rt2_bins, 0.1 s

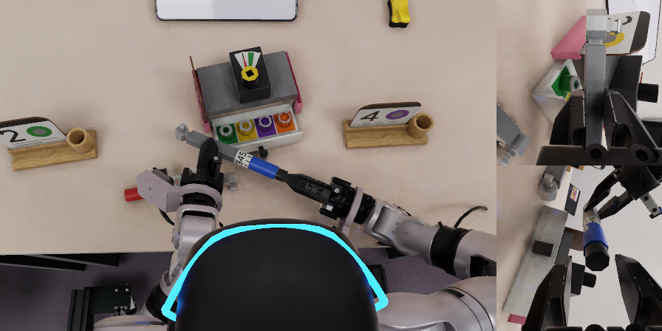R 225 -58 72, 44 90 -1, -29 15 94, 33. L 281 73 80, 91 -7 -41, 39 -19 90, 14. Camera 62 15 671, 30 -1 -95, -4 -100 0

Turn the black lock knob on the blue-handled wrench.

0 128 128 128 128 128 128 255 128 128 128 129 128 128 255
